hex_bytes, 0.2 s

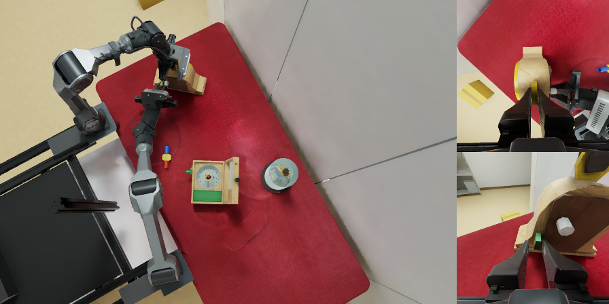R -263 1335 472, 19 39 90, 98 -12 -15, 24. L -199 1226 516, 15 99 -2, -20 1 -98, 9. Camera 1397, 0 99 16, 100 0 0

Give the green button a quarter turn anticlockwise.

7FF8037F880E8138B8B84800800800800800800FFF
